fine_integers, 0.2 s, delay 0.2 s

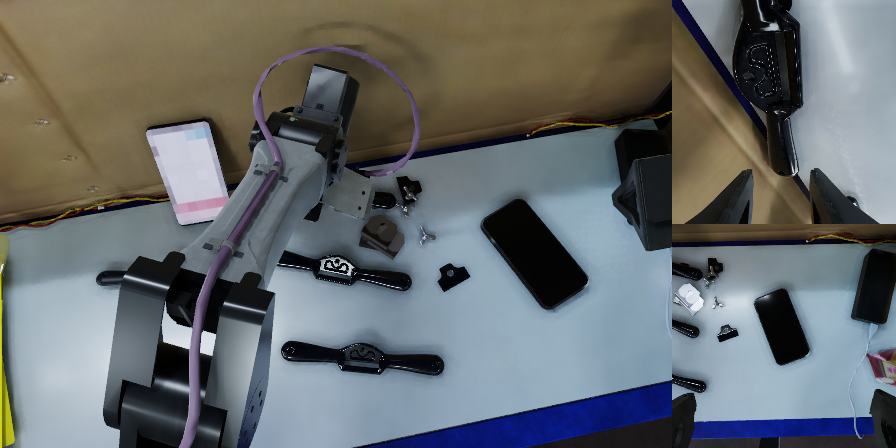R 276 -276 318, 47 -1 -88, -1 -100 1, 90. L 488 33 58, 40 10 -91, -85 42 -32, 29. Camera 112 50 739, 41 -8 -91, -19 -98 0
27629,-27550,31829,30384,-93,7603,8960,48850,3307,5820,-14906,22948,-1840,2908

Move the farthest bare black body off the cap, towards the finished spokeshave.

27628,-27549,31830,30384,-92,7604,8960,49612,3331,4496,-14928,22940,-1868,2808
